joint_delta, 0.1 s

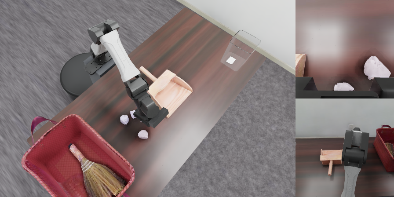R joints -13 118 86 -37 -4 -11, 421 -95 23, 36 -1 -93, -2 -100 0, 32. Camera 676 -361 959, -30 34 -89, 74 67 1

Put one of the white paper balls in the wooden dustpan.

R499477548417500504495
